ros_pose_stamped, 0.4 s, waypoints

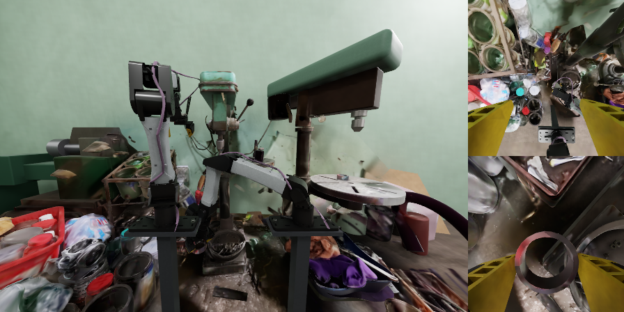R 233 180 117, 27 24 -93, 70 -72 1, 79. L 276 272 680, 46 2 -89, 3 -100 -1, 94. Camera -416 2 655, 99 0 -12, 0 -100 0
right_pose: {position: {x: 0.2329, y: 0.1798, z: 0.1173}, orientation: {x: -0.910, y: -0.372, z: -0.173, w: 0.063}}
right_gripper: {position: 0.0794}
left_pose: {position: {x: 0.2762, y: 0.2717, z: 0.6796}, orientation: {x: -0.971, y: -0.013, z: -0.237, w: 0.008}}
left_gripper: {position: 0.0944}

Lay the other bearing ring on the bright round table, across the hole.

right_pose: {position: {x: 0.2333, y: 0.0568, z: 0.2281}, orientation: {x: -0.936, y: -0.302, z: -0.169, w: 0.054}}
right_gripper: {position: 0.0553}
